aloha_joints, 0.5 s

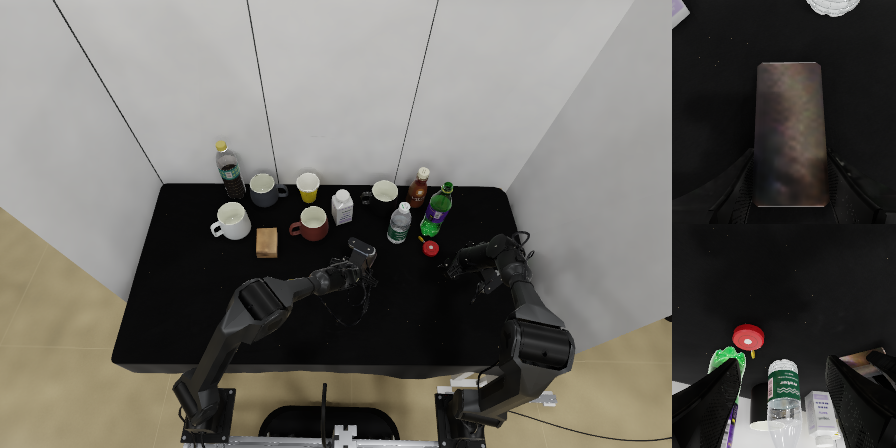R joints -9 96 -62 25 48 116, 359 -302 134, 30 27 -91, -63 77 2, 64. L joints -50 128 -85 35 23 -49, 379 -57 25, 47 -24 -85, -46 -89 0, 49. Camera -98 15 1064, 52 0 -85, 3 -100 2
[-0.865, 2.234, -1.481, 0.605, 0.406, -0.862, 0.49, -0.151, 1.672, -1.082, 0.437, 0.836, 2.023, 0.64]

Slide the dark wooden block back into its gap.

[-0.892, 2.431, -1.875, 0.645, 0.772, -1.186, 0.43, -0.151, 1.672, -1.082, 0.437, 0.836, 2.023, 0.64]
